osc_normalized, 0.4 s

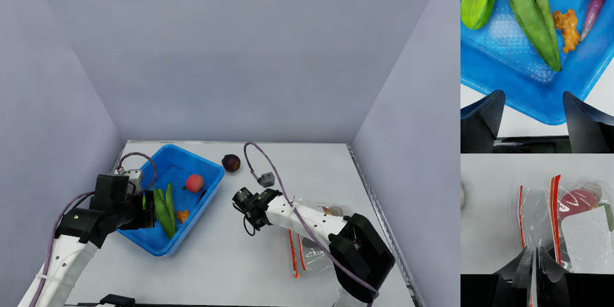R 311 -176 116, 60 -51 -61, -10 -81 58, 5. L 243 272 202, 61 -4 -79, 3 -100 8, 67. Camera -81 -7 864, 66 2 -75, 2 -100 -1

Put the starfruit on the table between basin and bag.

[0.001, -0.003, 0.000, 0.000, 0.000, -0.004, 0.91, 0.164, 0.267, -0.134, 0.152, -0.032, 0.017, -0.50]
